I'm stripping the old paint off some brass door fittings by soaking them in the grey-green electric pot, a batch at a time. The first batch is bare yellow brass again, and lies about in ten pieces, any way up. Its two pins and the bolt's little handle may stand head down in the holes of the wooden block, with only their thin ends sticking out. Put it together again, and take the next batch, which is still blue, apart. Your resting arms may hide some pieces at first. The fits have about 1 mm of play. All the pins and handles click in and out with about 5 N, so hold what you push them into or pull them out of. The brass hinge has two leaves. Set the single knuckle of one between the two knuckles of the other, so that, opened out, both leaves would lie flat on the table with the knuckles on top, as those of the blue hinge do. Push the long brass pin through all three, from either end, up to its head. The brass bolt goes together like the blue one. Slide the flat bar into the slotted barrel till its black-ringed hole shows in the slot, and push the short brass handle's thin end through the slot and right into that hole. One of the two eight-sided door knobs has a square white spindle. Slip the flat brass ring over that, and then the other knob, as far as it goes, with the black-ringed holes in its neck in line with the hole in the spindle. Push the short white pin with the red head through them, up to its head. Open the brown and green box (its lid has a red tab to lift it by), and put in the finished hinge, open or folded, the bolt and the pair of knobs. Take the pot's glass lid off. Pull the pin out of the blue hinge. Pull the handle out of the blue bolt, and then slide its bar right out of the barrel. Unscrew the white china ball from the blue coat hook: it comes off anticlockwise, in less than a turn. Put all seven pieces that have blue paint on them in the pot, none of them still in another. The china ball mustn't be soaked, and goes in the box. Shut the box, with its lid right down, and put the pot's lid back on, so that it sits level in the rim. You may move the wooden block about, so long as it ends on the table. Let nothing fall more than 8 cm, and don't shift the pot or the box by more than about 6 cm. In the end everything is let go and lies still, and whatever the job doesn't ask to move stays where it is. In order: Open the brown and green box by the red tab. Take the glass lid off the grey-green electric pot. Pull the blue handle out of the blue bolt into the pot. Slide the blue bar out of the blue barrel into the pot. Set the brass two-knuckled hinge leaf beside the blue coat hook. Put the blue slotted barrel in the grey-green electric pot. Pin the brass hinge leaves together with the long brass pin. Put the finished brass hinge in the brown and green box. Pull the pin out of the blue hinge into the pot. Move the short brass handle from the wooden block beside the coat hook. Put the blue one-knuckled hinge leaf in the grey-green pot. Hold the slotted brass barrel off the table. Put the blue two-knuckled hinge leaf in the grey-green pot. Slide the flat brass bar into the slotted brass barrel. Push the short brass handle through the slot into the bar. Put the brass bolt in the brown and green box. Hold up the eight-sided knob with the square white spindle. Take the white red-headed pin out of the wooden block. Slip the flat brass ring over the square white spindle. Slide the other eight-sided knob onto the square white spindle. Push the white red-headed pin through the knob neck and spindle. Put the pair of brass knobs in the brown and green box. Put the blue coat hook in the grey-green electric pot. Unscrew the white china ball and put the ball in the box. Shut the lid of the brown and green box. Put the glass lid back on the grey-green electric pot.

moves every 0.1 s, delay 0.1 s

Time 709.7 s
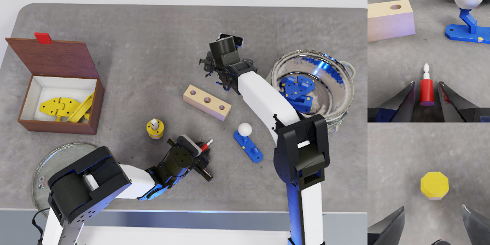C566 R536699392514572568597502478062 L518719327560550562571503430026

R503505510501499498500
R503504510
R503505509
R502505508501500499500
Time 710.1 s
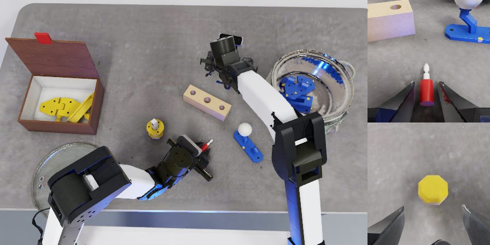C566 R537701394515572568598500479062 L518719327560550562571503430026

R501503506
R500501505
R501500504
R501500504
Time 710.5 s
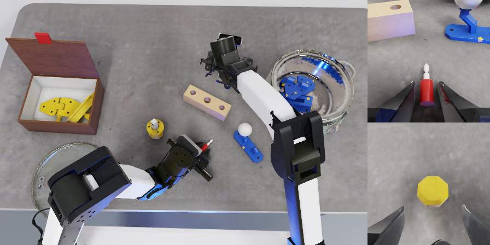C566 R538702395515572568598499479062 L518719327560550562571503430026

R501501504
R501501503
R501500502
hold
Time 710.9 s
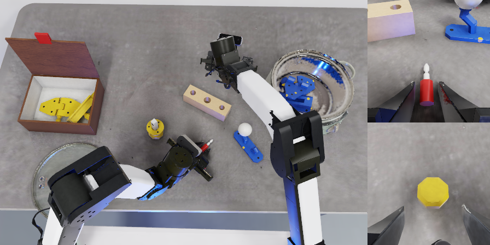C566 R538702396516571568598499479062 L518719327560550562571503430026

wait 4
R501507507
R502513513
R503516514
R502511510
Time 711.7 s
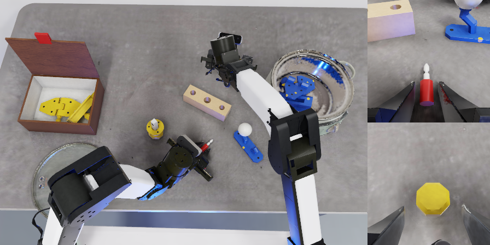C566 R538704398516571569598499478062 L518719327560550562571503430026

R500507508
R499506507
R499507506
R498505503
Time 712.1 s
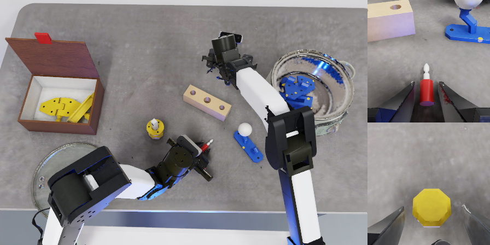C566 R540708402517571569598498478062 L518719327560550562571503430026

R498505503
R498505504
R499507505
R500506504
